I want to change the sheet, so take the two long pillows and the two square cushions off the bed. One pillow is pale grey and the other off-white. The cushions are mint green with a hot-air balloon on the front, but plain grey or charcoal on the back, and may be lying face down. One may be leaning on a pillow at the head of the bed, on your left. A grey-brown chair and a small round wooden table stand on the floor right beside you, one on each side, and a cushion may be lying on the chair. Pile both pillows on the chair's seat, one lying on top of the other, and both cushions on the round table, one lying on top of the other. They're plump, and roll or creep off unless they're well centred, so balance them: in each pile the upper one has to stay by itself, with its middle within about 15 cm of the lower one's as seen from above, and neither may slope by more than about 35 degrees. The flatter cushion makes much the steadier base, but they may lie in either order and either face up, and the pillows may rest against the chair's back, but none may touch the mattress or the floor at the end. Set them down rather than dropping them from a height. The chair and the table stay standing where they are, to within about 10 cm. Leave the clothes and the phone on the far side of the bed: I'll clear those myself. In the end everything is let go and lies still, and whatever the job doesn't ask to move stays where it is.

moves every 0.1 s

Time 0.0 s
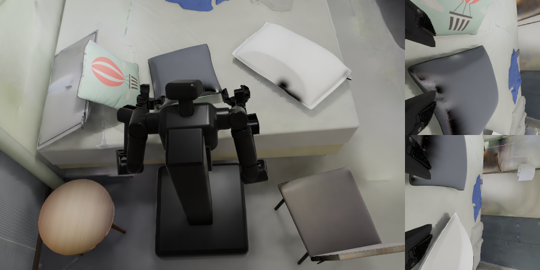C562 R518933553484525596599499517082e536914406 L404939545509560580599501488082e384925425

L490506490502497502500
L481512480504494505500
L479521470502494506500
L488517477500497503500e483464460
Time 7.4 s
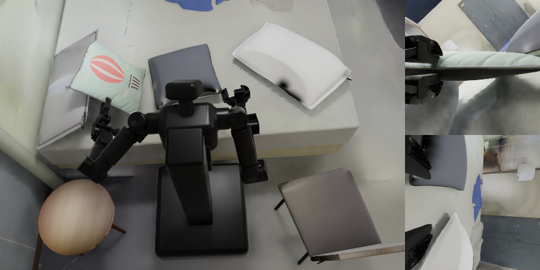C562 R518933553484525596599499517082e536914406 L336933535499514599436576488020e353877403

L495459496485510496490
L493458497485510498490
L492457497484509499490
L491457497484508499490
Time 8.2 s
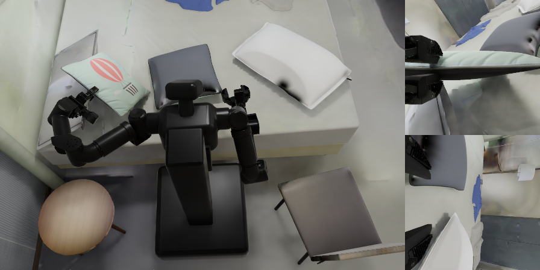C562 R518933553484525596599499517082e536914406 L329902530520561576434566464019e346842411

L493443503486504503490
L495442505488502503490
L499442506491500501490
L501444506492498500490
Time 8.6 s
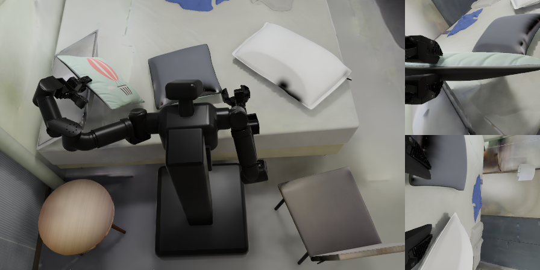C562 R518933553484525596599499517082e536914406 L327881530519575563432557453019e345828422

L505444506495495498490e516454521
L508445506497492496490
L511450506499488493490
L513456506501486491490
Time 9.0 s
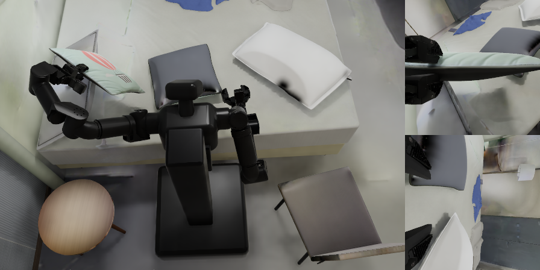C562 R518933553484525596599499517082e536914406 L331860532517576562444560442019e354811427

L513465504503484490490
L513473503504484490490
L512480502505484490490
L512482502506484490490
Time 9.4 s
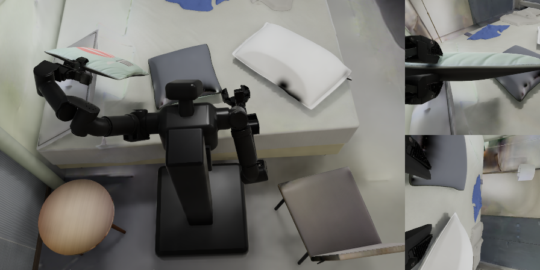C562 R518933553484525596599499517082e536914406 L336851532512571569467569435019e367801424

L508489501505490494490
L503494502503497498490
L500497502
L500496502
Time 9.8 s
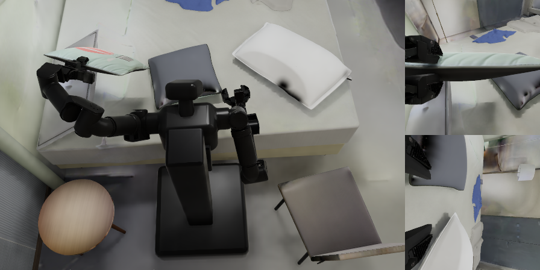C562 R518933553484525596599499517082e536914406 L337849532510569571473571435019e371799422

L501497502
L501497502
L501497502
L500497502
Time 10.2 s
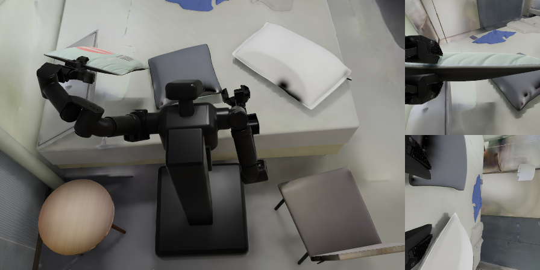C562 R518933553484525596599499517082e536914406 L337849532511569572473571435019e372798422

L500498501
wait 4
L494492492500494500490
L488484484500488500490
L483481476500483500490
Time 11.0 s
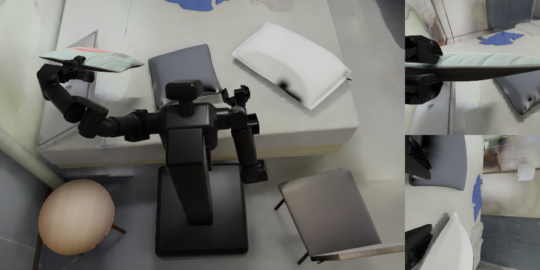C562 R518933553484525596599499517082e536914406 L334844529503568573481572434019e378797419

L483482473500481499490e533498479
L484484472500480499490e532502476
L487485474501480499490
L489489476501480500490
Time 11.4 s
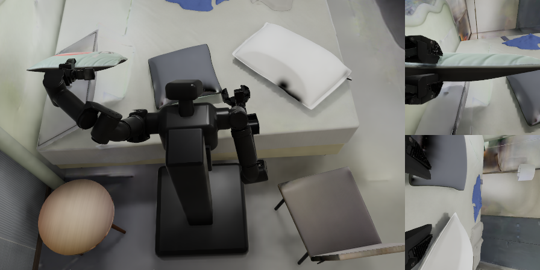C562 R518933553484525596599499517082e536914406 L328837519483567572501573432019e391796412

L489492475500480500490e530506482
L490496476499480500490e513520469
L493494479501481500490
L497495481502482500490
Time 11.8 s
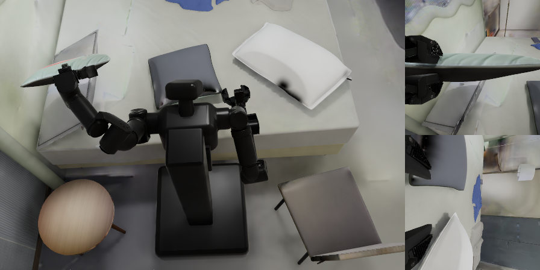C562 R518933553484525596599499517082e536914406 L323835509462567564522573436019e399801403

L496498480501482500490e502520478
L497501480500481500490e500517483
L498503482500481501490
L499506482500482501490
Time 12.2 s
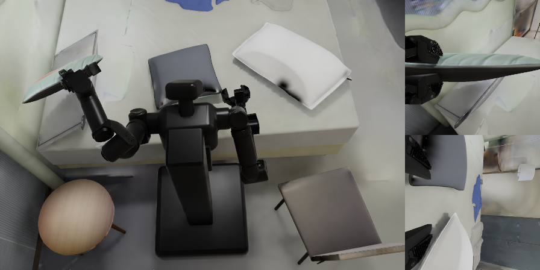C562 R518933553484525596599499517082e536914406 L321836501446567551540574445019e401806398

L497507480500482501490e501502498
L497508480500481501490e498499501
L498510482499481501490
L499513482499482501490
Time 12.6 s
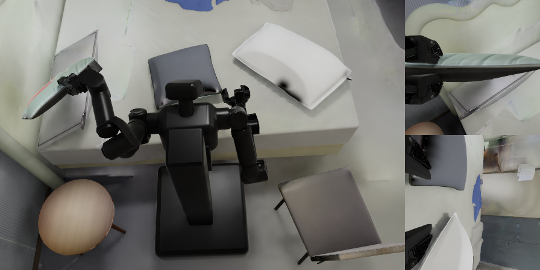C562 R518933553484525596599499517082e536914406 L320840493434567535554574460019e402804399

L499515479498481501490e495488514
L499517478498481501490e487488515
L500519481499482502490
L500521479499482502490
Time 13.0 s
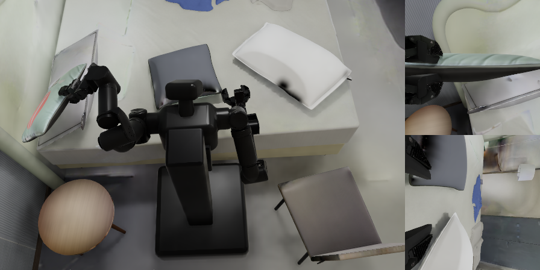C562 R518933553484525596599499517082e536914406 L319848483427566515563574477019e399799405

L499524476498481501490e485484524
L499514485498489500490e482492514
L499514487499491500490
L498518482501488501490
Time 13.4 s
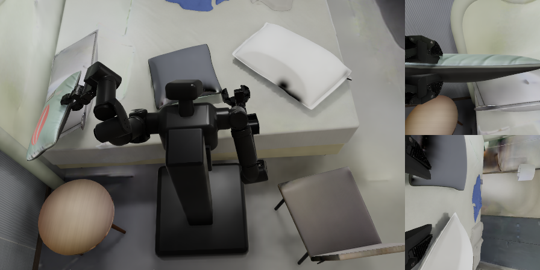C562 R518933553484525596599499517082e536914406 L319856476425566501566574489019e396795412

L497519478499487501490e501490516
L497520478499489500490e495494511
L496523477499489500490
L496526472499488500490
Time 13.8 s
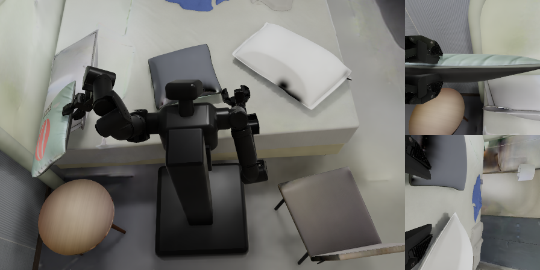C562 R518933553484525596599499517082e536914406 L319865467426567489567574501019e397792416

L496516480499492501490e491500503
L496516480499494501490e483506493
L495521478500494500490
L496525471500493500490
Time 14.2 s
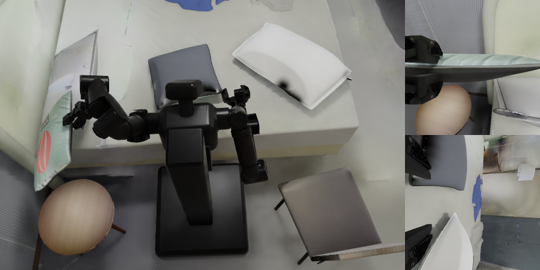C562 R518933553484525596599499517082e536914406 L317873458427566481566575507019e394793415

L496517480500495500490e486509490
L495515479500496501490e481514483
L493520477500497500490
L494524471500496500490
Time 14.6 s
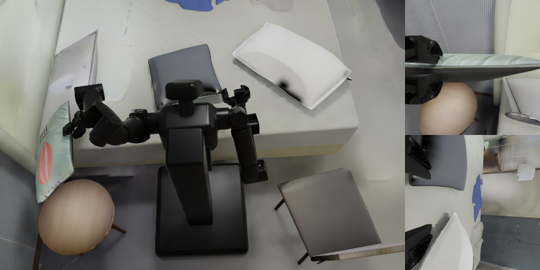C562 R518933553484525596599499517082e536914406 L316881449429566476565575512019e389798409

L495516481
L494515480500498501490e486522478
L492518475e485530471
L493524472501499500490
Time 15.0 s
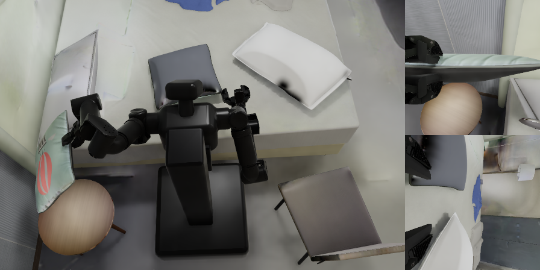C562 R518933553484525596599499517082e536914406 L314888439429565474564575514019e385807401

L495517481
L494515481
L491517475
L492522471
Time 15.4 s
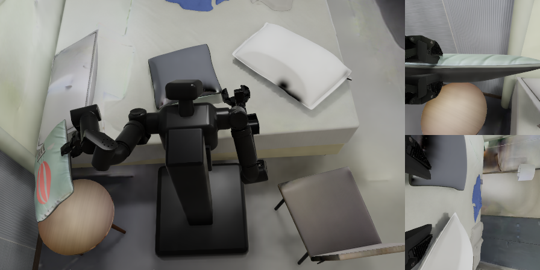C562 R518933553484525596599499517082e536914406 L311895430429565474564575514019e386818392

L495516481
L494516482
L491518477e515532481
L491522472500501501490e526530481
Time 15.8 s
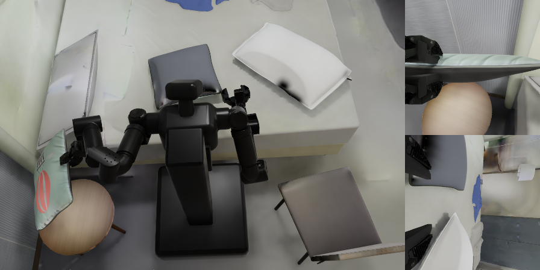C562 R518933553484525596599499517082e536914406 L308902420429566474564575514019e389830384

L495515481
L495515482500502501490
L492519479500503501490e521485502
L493522471499503501490e509401555
